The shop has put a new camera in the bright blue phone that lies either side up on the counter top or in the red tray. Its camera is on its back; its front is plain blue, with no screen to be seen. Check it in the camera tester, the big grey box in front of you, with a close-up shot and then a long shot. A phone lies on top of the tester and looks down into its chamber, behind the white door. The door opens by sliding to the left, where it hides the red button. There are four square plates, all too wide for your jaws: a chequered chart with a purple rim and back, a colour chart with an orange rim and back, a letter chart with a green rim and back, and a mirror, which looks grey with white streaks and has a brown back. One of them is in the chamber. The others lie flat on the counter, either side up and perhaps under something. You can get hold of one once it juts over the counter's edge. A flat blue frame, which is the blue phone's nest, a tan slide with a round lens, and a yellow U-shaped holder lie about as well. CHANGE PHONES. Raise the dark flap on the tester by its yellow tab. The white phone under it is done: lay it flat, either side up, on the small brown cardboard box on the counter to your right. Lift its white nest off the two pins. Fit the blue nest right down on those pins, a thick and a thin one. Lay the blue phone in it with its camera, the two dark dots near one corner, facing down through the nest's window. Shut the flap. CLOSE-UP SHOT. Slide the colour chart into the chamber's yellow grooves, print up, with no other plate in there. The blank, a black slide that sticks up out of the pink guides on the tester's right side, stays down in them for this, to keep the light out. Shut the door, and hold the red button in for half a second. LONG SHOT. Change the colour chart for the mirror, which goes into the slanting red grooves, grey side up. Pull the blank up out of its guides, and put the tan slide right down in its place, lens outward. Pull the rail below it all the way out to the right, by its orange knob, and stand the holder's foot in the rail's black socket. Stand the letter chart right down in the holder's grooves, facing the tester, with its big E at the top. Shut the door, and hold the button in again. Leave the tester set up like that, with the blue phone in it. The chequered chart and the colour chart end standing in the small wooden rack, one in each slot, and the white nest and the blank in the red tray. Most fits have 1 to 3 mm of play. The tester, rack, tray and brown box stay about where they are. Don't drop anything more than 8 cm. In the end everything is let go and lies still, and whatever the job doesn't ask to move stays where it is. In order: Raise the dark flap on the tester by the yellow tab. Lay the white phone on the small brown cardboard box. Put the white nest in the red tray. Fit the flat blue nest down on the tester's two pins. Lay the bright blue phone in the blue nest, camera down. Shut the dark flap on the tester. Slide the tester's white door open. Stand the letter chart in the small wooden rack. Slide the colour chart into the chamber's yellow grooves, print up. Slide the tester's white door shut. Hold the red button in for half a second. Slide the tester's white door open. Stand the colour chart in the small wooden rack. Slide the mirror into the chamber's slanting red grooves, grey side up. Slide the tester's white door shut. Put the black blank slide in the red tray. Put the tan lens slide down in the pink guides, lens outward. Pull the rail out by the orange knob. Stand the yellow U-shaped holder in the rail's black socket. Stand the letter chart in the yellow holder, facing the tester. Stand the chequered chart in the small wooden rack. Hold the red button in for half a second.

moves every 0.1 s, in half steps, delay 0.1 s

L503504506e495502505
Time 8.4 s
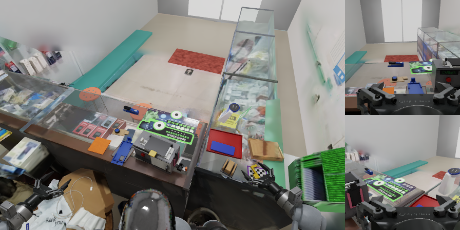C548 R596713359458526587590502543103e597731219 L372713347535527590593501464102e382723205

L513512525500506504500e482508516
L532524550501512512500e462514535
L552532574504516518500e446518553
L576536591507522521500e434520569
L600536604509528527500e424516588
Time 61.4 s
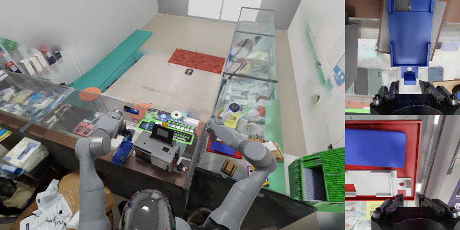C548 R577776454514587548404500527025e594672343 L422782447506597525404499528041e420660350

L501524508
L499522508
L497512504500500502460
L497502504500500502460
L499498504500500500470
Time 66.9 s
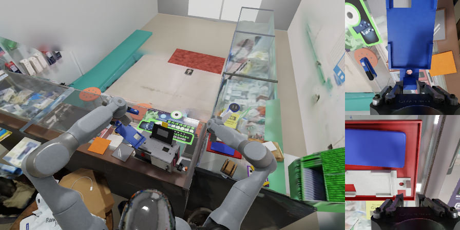C548 R577776454514587548404500527025e594672343 L416718431474586543439520424026e402634321

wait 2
L538526495492492497490e526508529
L631588466473472491490e587530586
L726644417452462486490e640560624
L716630409454474488490e623564602
L599558457479488493490e556536545
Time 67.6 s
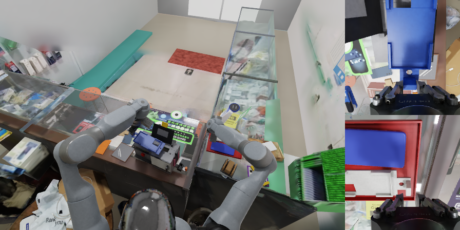C548 R577776454514587548404500527025e594672343 L451741416475596512457500410026e416639334

L516504500
L495492509
hold
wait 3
L502508502
L504516501498500498490
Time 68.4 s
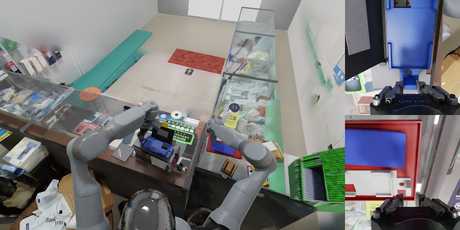C548 R577776454514587548404500527025e594672343 L453741416476597511459500409026e421643339

L504516500
L502514498
L502514498
L500512498
L500512498
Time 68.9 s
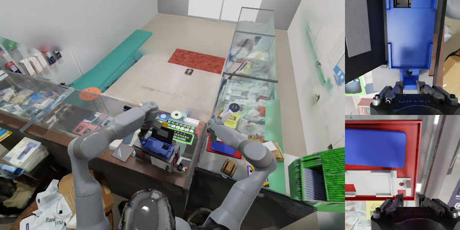C548 R577776454514587548404500527025e594672343 L454744417477597510459499409026e421644340

L500508500
L500508498
L502508498
L501510496
L500510496
L498510496e491510507
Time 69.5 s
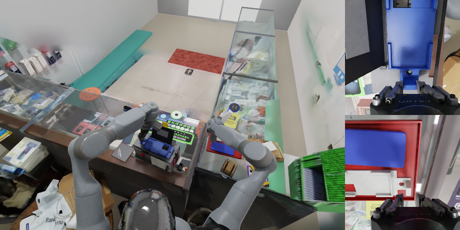C548 R577776454514587548404500527025e594672343 L454745416477597510459500409026e421645340

L498510498e489512507
L500512500
L500512500
L500508500
L500504500
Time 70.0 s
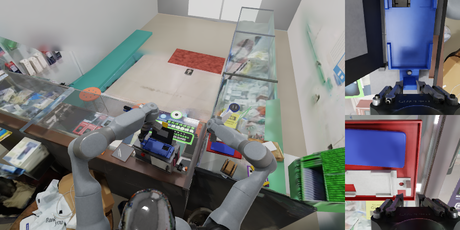C548 R577776454514587548404500527025e594672343 L454747416477597509459499409026e420646341

L500504500
L500504500
L500504500
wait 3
L500492500503502506490
L500482500505504509490
L502484498503502508490
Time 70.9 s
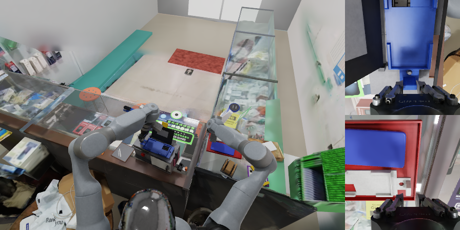C548 R577776454514587548404500527025e594672343 L454746416474596511458499409026e421646341

L504492498
L502496500
L502496500
L502498500
L500498500
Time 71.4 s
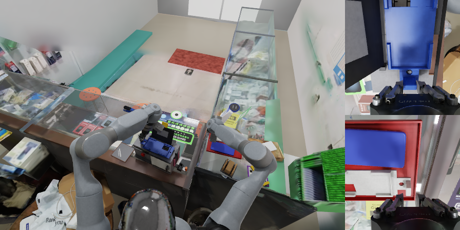C548 R577776454514587548404500527025e594672343 L454745416473595512458499409026e422645340

hold
L498500500
hold
L498500498
hold
L498500498
L498500496
L500500496
hold
L502500500
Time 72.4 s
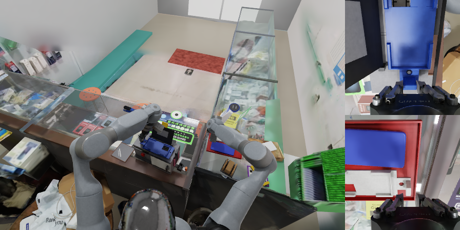C548 R577776454514587548404500527025e594672343 L454745416473596511458499409026e422645340

hold
L502502500e495506505
L502504500e493508505
L502506500
L500506500
L500506500
L500504500
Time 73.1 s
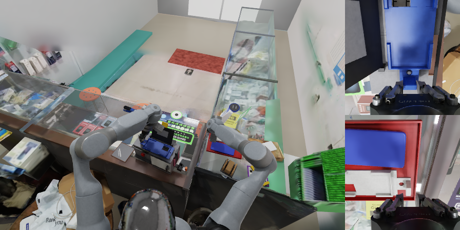C548 R577776454514587548404500527025e594672343 L453746416473595511458499409026e422646341

hold
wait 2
L500496502502502504490
L500488502503502508490
L504490500503500506490
L504492498
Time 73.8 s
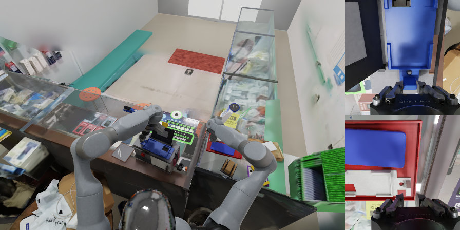C548 R577776454514587548404500527025e594672343 L454746416470594513458499409026e423646341

L504496500
L502498504
L502498504
L501498506
L499498504
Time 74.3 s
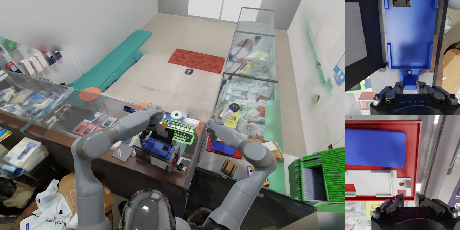C548 R577776454514587548404500527025e594672343 L454746416470594513458499409026e423645341

L497498504
L496498502
L494498501
L496498499
L496498497
L498498496
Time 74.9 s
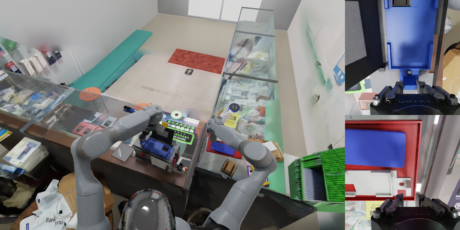C548 R577776454514587548404500527025e594672343 L453746416470594513458499409026e423645341

L500498496
L501498496
L504498498
L504498498
L506498499
L504500500
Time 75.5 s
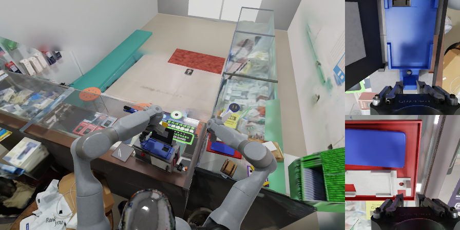C548 R577776454514587548404500527025e594672343 L454746416470594513458499409026e423645341

L500502500
L498504500
L498506502
L498504500
hold
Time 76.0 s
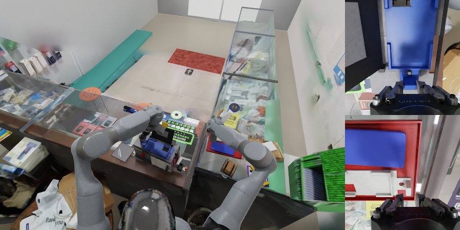C548 R577776454514587548404500527025e594672343 L454746416470594513458499409026e423646341

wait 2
L498502500500500500520
L498502500500500500520
L498500500500500500517
L500500498498500500505
hold
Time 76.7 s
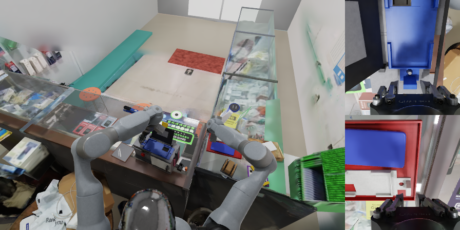C548 R577776454514587548404500527025e594672343 L453747416470594513458499409044e423646341

hold
hold
L506488499
L510474497
L514460496
L518450496
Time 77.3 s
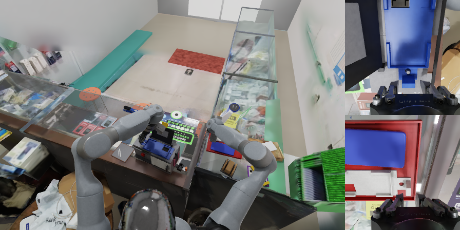C548 R577776454514587548404500527025e594672343 L454743415469594512458498409044e424645340

L518456496
L514464498
L508482499
L506492501
L504496500
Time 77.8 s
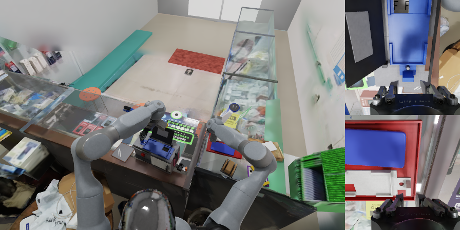C548 R577776454514587548404500527025e595672342 L456736415470594512458498409044e425642338

L504496500
L504498500
L504498500
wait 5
R505500495500490500505
R511500491500482500506
R522502479500474500512
R521502475500468500509
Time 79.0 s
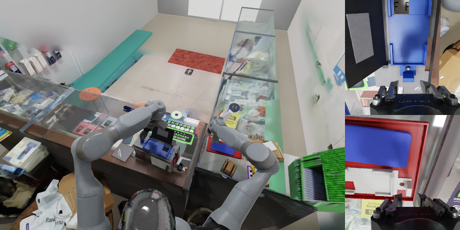C548 R578776453508587549401501515032e598671339 L457736415470594513458499409044e425642338

R523502473500466500514
R523502473500464502510
R525502473498466502514e520486469
R527502472498466500510e511482476
R530498478500464498514
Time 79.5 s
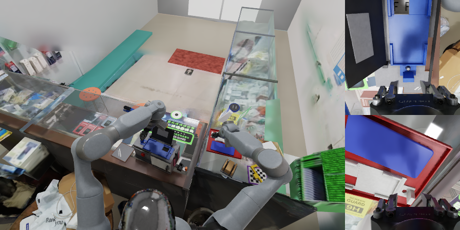C548 R582777446490587548402500480052e605671331 L457736415470594513458499409044e425642338

R532498478500466500510
R532500478500468500514
R530498480502468500510
R530498480502466502514e500492496
R532498478500466502510e496494500
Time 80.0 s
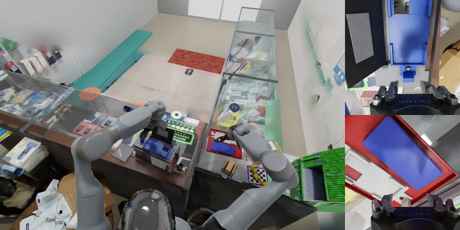C548 R586777440473586543414499449071e608670327 L457736415470594513458499409044e425642338

R536500479500466498512
R530498482502466498508
R530504480500466498507
R530504478500466500500
R532504480502466498500
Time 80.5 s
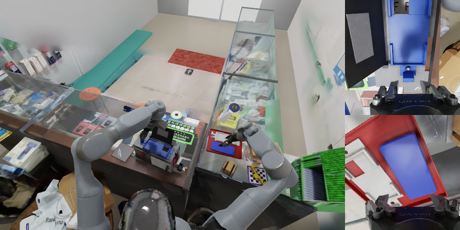C548 R592777434461586532436499423085e607671329 L457736415470594513458499409044e425642338

R530504482500468498500
R521502489500480498500
R519500494502486498500
R513500490500484500500
R515502492500484500500
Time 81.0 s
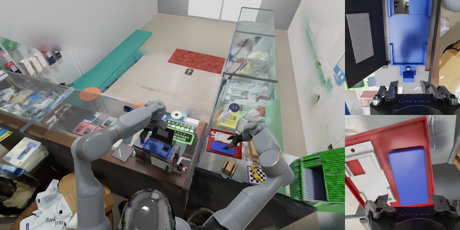C548 R596777430456587523453499411085e606674332 L457736415470594513458499409044e425642338

R513502494500486500500
R510500497500490500500
R510502497500492500500
R509500495502490500500
R511502493502488498500
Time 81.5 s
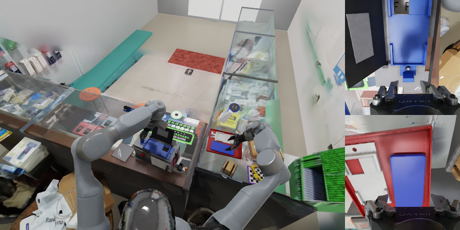C548 R597777428453586518463499407085e605677334 L457736415470594513458499409044e425642338

R508500497500494498500
R504500501
hold
hold
hold
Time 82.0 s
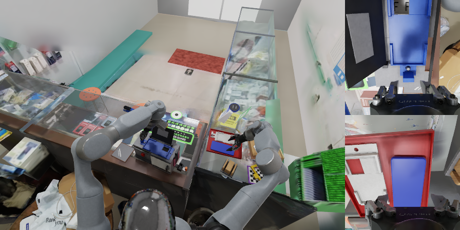C548 R598777428453587517466500406085e605678335 L457736415470594513458499409044e425642338

R494516503
R487530506
R482536504
R482532504
R482528504
R484526504
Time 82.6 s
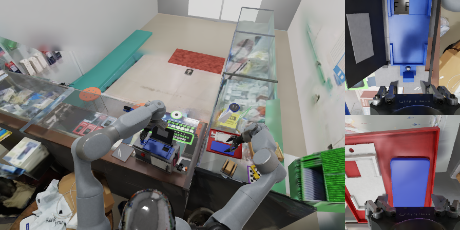C548 R595785429454587517465500406085e604680337 L457736415470594513458499409044e425642338

R484524504
R486524504
R490514501500498502460
R496504500500498502460
R502498502500500500466
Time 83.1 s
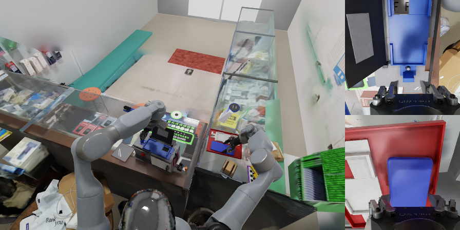C548 R593789430453587516466499406066e603682339 L457736415470594513458499409044e425642338

R500498502500500500476
R500498502502500500476
R500498502502500500476
R500486500
R500472500
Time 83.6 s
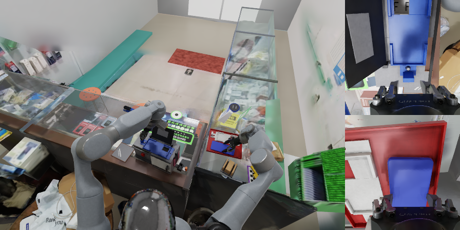C548 R593788430453587516466499406066e603682339 L457736415470594513458499409044e425642338

R500460502
R500458502
R500474500
R500490500
hold
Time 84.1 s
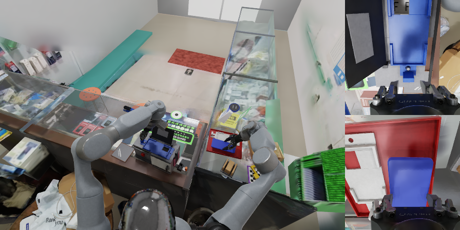C548 R593781430453587517466500406066e603679337 L457736415470594513458499409044e423642338

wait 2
L500500500499502492500e486498498
L506498501495504472500e449500494
L511488505489504445500e402508486
L520464512490506421500e368516476
L527428523500504403500e350526462
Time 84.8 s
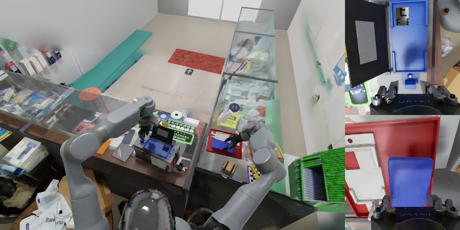C548 R593781430453587517466500406066e603678337 L461734415507600506455509411044e409644335

L526390531509502398500e351534450
L510366533516500405500e371540448
L494370531519498423500e402538454
L487408522514496452500e440526469
L493464507506498481500e476512489
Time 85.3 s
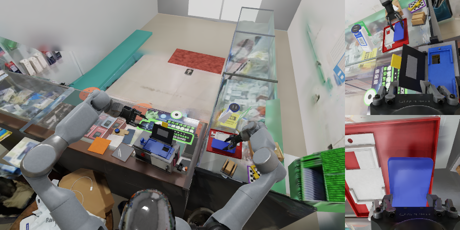C548 R593781430453587517466500406066e603678337 L463705422572568517476547415044e381651325

L502492500
hold
hold
hold
R488496499500500504490e500498500
R454484500500502514490e503492494
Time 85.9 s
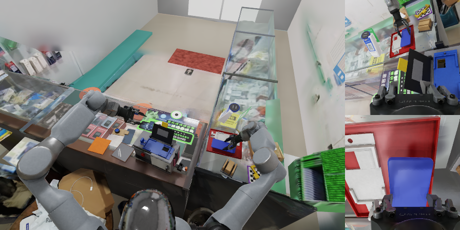C548 R592781430452586517466500406066e604678336 L464704422573566517476548415044e379652324

R407466497501504528490e506486487
R362444493503504540490e511478478
R333422483500504550490e515474472
R315398471497506559490e516472468
R308376461496506563490e517470462
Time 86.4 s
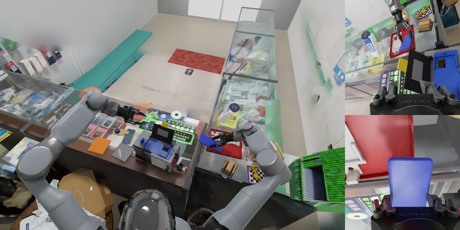C548 R558765428425562522462487408066e606673331 L464704422573566517476548415044e379652324

R312360447492506564490e519472459
R322352433488504562490e519474457
R339348423483500561490e519478459
R361356421483498555490e515484462
R388374423482498547490e514486466
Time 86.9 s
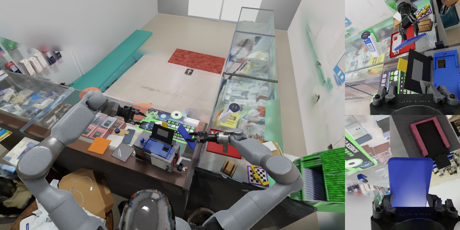C548 R517728414404517522472458414066e610668322 L464704422573566517476548415044e379652324

R410394429483496538490e512488470
R436422441487496528490e509492477
R463452462492498517490e506496485
R484480484497498506490e503498494
R496496497
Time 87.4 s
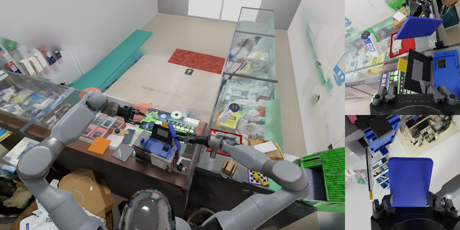C548 R503712403402499520484444418066e612665317 L464704422573566517476548415044e379652324

hold
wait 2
R488506501499500494490e495494505
R454524504497496476490e472470522
R413548501496488452490e441440542
R391568495500484432490e410416554
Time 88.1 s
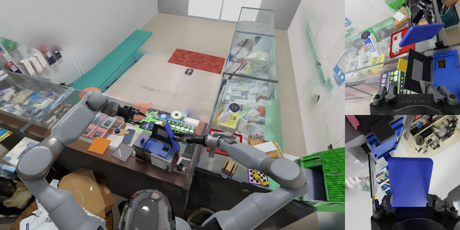C548 R495718403403517517476445420066e605659321 L464704422573566517476548415044e379652324

R397586497508484416490e384404553
R417592498517486407490e369404545
R446582503525488408490e363414531
R468560506528488420490e369428518
R485538510526490436490e392448509
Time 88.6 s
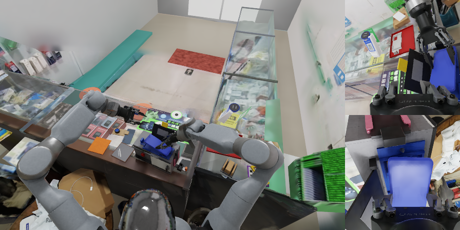C548 R479741404442579517455486412066e579640330 L464704422573566517476548415044e379652324

R493518511517492460490e430470505
R495502507508496485490e470488502
R499498508
R500496504
hold
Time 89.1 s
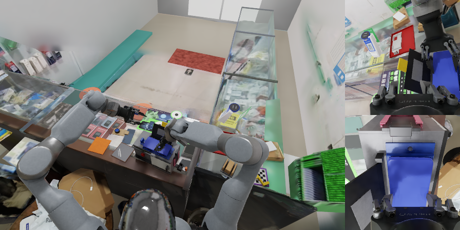C548 R478743405456587522457501410066e567635331 L464704422573566517476548415044e379652324

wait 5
R498508500
R498514500
R498520498
R500520496
R500516496
